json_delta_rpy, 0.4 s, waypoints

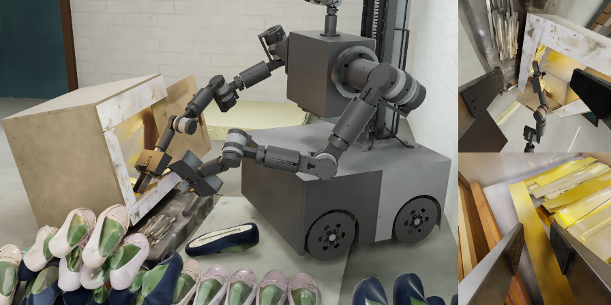R 641 -238 86, 58 36 -73, 34 -92 -19, 30. L 567 51 224, 34 -80 -49, 66 -17 73, 85. Camera 960 1612 909, -33 -88 -34, -94 35 0

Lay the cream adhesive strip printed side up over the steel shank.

{"right": {"position": {"x": -6.2, "y": 25.0, "z": 63.6}, "rotation": {"roll": -2.0, "pitch": 4.1, "yaw": -4.8}, "grip": 0.31}, "left": {"grip": 1.00}}
